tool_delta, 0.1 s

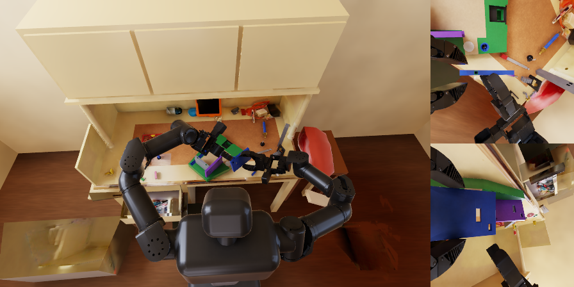R 126 1138 645, -90 31 31, -23 -94 26, 86. L 56 1061 622, 59 80 8, 58 -35 -73, 33. Camera 1249, -1 83 55, 100 1 0

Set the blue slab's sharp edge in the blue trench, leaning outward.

R500500500500500500458 L500499508500500500501
